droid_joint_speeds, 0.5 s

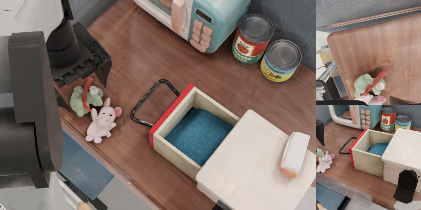R joints 46 108 71 -54 -1 -33, 218 194 48, -2 0 -100, 98 -18 -2, 74. Camera 70 -109 770, 28 25 -93, 66 -75 0

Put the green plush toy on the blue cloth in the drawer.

[-0.01, 0.01, -0.10, 0.16, -0.03, 0.01, 0.01]
